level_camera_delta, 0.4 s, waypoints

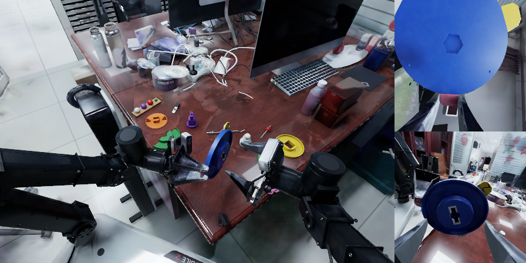R 105 442 293, -84 8 53, 52 -15 84, 88. L 13 445 256, 95 -4 -30, 1 -99 16, 29. Camera 654, 0 75 66, 100 0 0

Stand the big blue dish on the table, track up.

R495502502499501500500 L500495501502499498471
